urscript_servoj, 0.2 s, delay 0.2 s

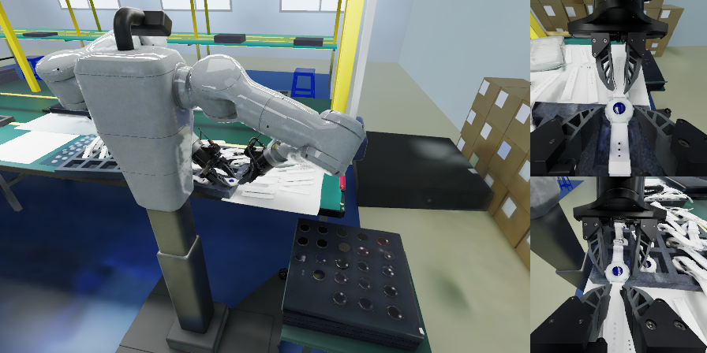R joints -150 -25 113 -126 17 0 53, 180 -181 41, 3 71 -70, 100 -4 0, 19. L joints 161 99 -114 -121 -93 -29 21, 184 -133 34, -3 -74 -67, -100 5 0, 51. Camera -600 -436 612, 81 17 -56, 21 -98 0
servoj([-2.6220, -0.4349, 1.9750, -2.2007, 0.3008, -0.0038, 0.9298]) # right
rq_move(194) # right
servoj([2.8170, 1.7339, -1.9968, -2.1163, -1.6234, -0.5056, 0.3587]) # left
rq_move(91) # left

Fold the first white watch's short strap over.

servoj([-2.6046, -0.4870, 1.9729, -2.0336, 0.4513, -0.2697, 1.0381]) # right
rq_move(255) # right
servoj([2.7975, 1.6892, -1.9252, -2.1607, -1.5498, -0.5605, 0.3649]) # left
rq_move(92) # left
